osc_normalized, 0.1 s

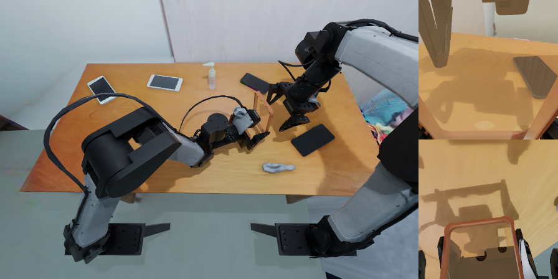R 349 -211 119, -13 34 -93, -96 -28 3, 97. L 343 -166 78, 41 -91 -11, -91 -41 1, 84. Camera 54 -3 565, 43 1 -90, 0 -100 -1

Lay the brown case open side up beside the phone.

[0.003, -0.001, 0.002, 0.000, 0.000, 0.000, -1.00, 0.000, 0.000, 0.000, 0.000, 0.000, 0.000, -0.49]
